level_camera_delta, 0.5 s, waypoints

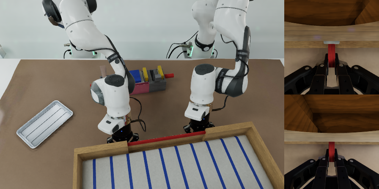R -72 824 315, 7 91 -40, -99 0 -17, 13. L 247 824 369, 7 92 -40, -99 0 -16, 13. Camera 860, 0 80 60, 100 0 0

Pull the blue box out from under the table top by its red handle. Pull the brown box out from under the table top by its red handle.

R495500530500501499487 L495500535501499500487
